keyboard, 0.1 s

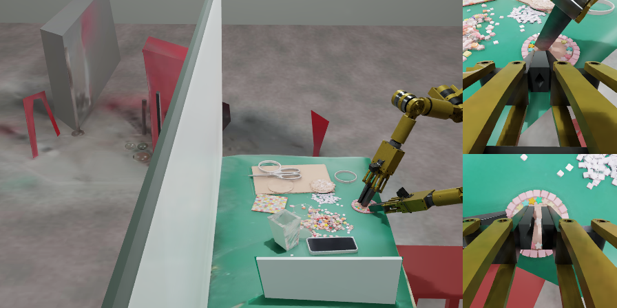R 472 1094 1753, -41 90 -16, -37 0 93, 9. L 500 1094 1711, -62 52 59, 69 0 72, 0. Camera 1117, 0 46 89, 100 0 0

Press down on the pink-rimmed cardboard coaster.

R> f1 x4
